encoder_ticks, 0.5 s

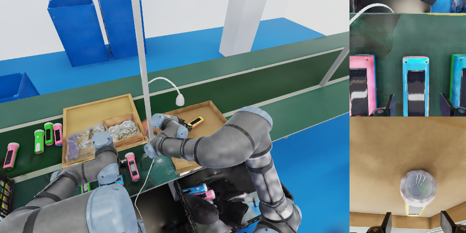R joints -46 -127 -94 -54 41 -84, 689 -103 76, 49 -58 -65, 76 64 0, 66. L joints -71 -83 -140 -43 91 -183, 374 295 66, 6 3 -100, -36 93 1, 60. Camera -98 24 962, 70 -4 -72, -4 -100 1
1527,608,978,1430,2515,1093,66,1236,1104,453,1559,3082,-29,60

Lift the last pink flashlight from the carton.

1512,586,990,1453,2519,1079,70,1236,1104,453,1559,3082,-29,60
